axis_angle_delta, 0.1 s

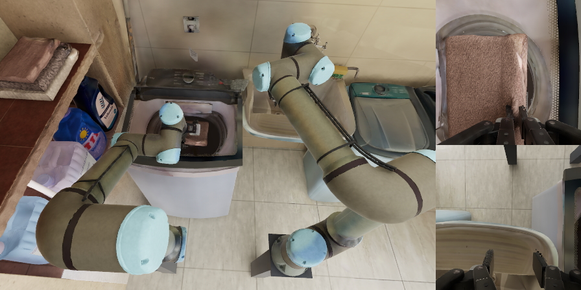R 529 -249 330, 0 -9 -100, 0 100 -9, 51. L 445 166 156, 30 0 -95, -95 0 -30, 9. Camera -138 5 1059, 53 0 -85, 4 -100 2

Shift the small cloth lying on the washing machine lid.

right position: 0.0 0.0 0.0; gripper: 5.0
left position: -0.9 -0.2 -0.4; rotation: 0.23 0.97 0.05 0.1; gripper: 0.0
